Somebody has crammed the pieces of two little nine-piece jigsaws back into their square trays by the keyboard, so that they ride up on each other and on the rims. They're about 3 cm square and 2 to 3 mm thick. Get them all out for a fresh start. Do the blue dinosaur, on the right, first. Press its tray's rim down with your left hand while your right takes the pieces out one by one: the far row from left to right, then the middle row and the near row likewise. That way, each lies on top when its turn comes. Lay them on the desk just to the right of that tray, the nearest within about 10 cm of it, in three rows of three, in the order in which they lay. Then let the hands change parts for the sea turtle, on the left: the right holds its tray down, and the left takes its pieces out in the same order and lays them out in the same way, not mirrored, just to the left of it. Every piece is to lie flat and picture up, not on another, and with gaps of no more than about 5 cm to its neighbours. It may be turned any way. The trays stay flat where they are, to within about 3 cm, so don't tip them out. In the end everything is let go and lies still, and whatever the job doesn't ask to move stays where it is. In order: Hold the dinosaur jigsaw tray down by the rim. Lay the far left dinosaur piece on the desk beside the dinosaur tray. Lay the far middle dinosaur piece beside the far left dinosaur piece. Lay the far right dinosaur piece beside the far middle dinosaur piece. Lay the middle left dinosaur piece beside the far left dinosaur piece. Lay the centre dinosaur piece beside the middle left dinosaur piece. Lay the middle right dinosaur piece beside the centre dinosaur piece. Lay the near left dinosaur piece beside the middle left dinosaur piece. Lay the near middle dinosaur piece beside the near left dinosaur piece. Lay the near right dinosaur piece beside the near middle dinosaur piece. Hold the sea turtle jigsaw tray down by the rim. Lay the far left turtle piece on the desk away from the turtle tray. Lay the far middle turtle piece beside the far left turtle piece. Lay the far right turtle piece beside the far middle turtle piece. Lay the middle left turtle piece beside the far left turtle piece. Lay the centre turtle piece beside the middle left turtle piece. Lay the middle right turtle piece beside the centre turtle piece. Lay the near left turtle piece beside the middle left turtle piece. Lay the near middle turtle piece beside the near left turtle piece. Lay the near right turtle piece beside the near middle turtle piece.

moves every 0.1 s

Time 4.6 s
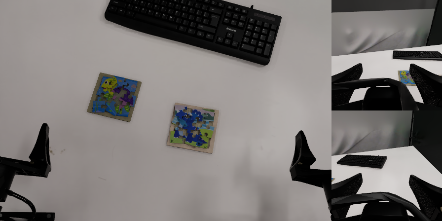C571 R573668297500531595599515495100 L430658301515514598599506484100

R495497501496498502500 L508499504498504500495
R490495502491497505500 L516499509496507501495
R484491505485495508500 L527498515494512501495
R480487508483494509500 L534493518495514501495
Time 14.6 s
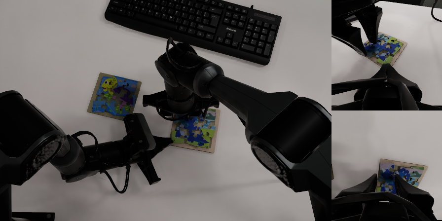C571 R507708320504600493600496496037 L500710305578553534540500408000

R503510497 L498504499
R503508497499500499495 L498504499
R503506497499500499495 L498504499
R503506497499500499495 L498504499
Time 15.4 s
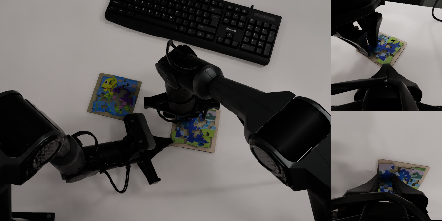C571 R507710320504600493600496496026 L500710305578553534540500408000

R501502499500500500495 L498504499
R501502499500500500495 L497504499
R502502498 L498504499
R502502498 L498504499
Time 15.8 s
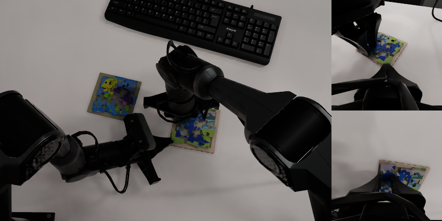C571 R507710320503600494600496496022 L500710305578553534540500408000

R502502498 L498504499
R502502498 L497504499
R502501498 L498504499
R501495500 L498504499
R499488501 L498504499
R499485502 L498504499
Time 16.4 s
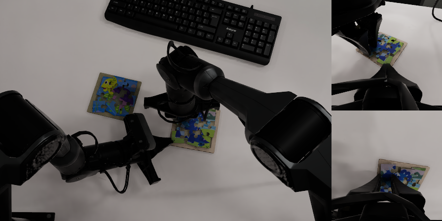C571 R508710319504600493600496496021 L500710305578553534540500408000

R498482502 L498504499
R495483505 L498504499
R493484507503500503500 L498504499
R493485508503500503500 L498504499
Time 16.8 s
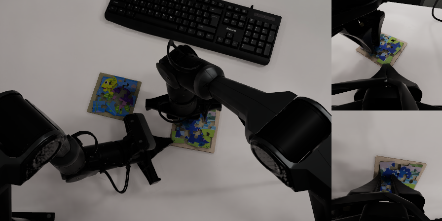C571 R509709318506599490600494496021 L500710305578553534540500408000

R493486508503500503500 L497504499
R493486508503500503500 L497504499
R493486507503500503500 L498504499
R494488506503500502500 L498504499
R496491504 L498504499
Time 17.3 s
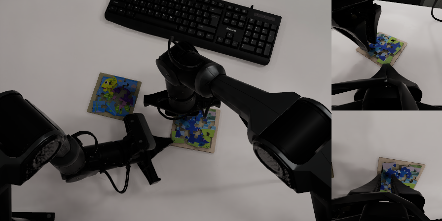C571 R507706320504600493600496496021 L500710305578553534540500408000

R498496501 L498504499
L498504499
L498504499
L498504499
L498504499
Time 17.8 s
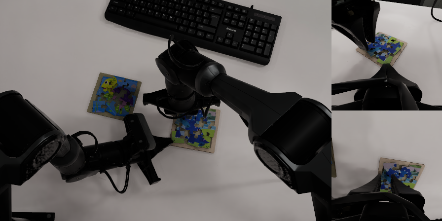C571 R507706320504600493600496496021 L500710305578553534540500408000

R500499500500495501533 L498504499
R501498501500490501533 L497504499
R502498501500483501519 L497504499
R503499501500479502500 L498504499
